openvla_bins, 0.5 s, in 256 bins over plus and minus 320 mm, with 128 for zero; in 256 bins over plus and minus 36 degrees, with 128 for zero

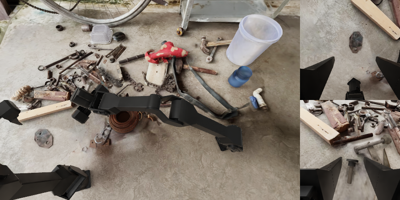R -307 10 690, -63 -9 77, 53 -77 35, 44. L -489 114 482, 1 44 90, 61 -71 34, 86. Camera 653, 0 -42 -91

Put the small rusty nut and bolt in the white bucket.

127 129 131 128 127 128 0 128 128 128 128 128 128 255
